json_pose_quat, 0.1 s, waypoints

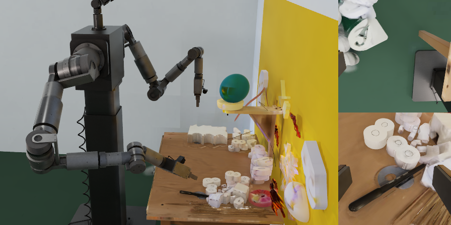R 451 -405 106, 62 50 -60, 70 -70 14, 62. L 456 410 141, 1 -4 -100, -2 -100 4, 80. Camera 522 -1838 896, -10 93 -34, 99 10 0
{"right": {"position": [0.451, -0.405, 0.106], "rotation": [0.113, -0.814, -0.369, -0.434], "gripper": 0.062}, "left": {"position": [0.456, 0.410, 0.141], "rotation": [0.020, 1.000, -0.008, 0.006], "gripper": 0.080}}

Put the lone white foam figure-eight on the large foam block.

{"right": {"position": [0.493, -0.400, 0.108], "rotation": [0.158, -0.776, -0.484, -0.372], "gripper": 0.055}, "left": {"position": [0.456, 0.410, 0.140], "rotation": [0.020, 1.000, -0.008, 0.005]}}
